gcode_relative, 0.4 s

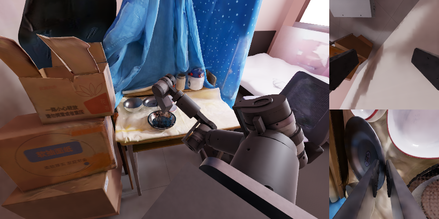R 618 -599 42, 47 -24 -85, -81 27 -52, 10. L 327 483 331, 26 -4 -96, -3 100 -5, 86. Base. Head -51 37. Camera 120 -57 591, 50 -61 -62, -76 -65 2

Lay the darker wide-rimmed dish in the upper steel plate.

T1 G91 G1 X-37.9 Y14.9 Z49.9 A-0.2 B-6.9 C2.8 S0.0
M100 (base) 0.2 0.0 0.0
